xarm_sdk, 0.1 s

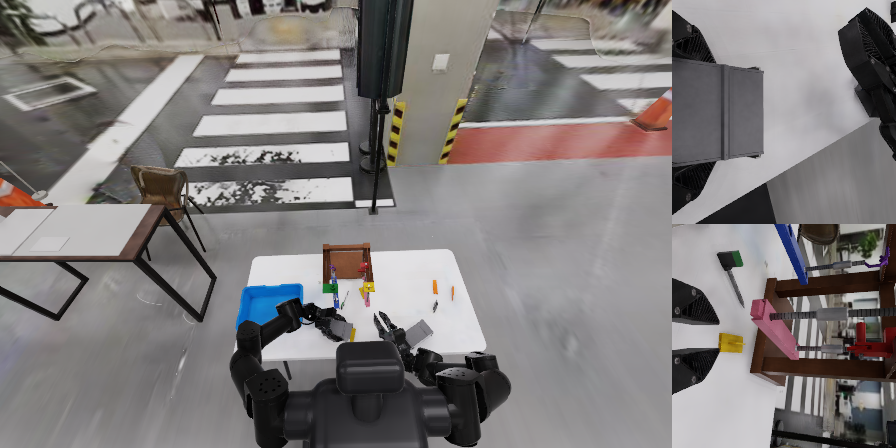R 433 -128 85, 90 36 -24, 37 -93 0, 21. L 383 42 23, -18 -69 -70, -96 27 -1, 72. Camera -84 47 1376, 65 1 -76, -2 -100 -3
right.set_servo_cartesian([432.5, -127.7, 84.7, 180.0, -76.2, 21.7])
right.set_gripper_position(172)
left.set_servo_cartesian([383.1, 41.7, 22.9, -179.1, -45.2, -106.0])
left.set_gripper_position(589)

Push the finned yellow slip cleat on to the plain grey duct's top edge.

right.set_servo_cartesian([453.4, -124.5, 66.5, 179.6, -75.0, 19.6])
right.set_gripper_position(171)
left.set_servo_cartesian([382.9, 41.6, 22.9, -179.1, -45.3, -106.0])
left.set_gripper_position(257)
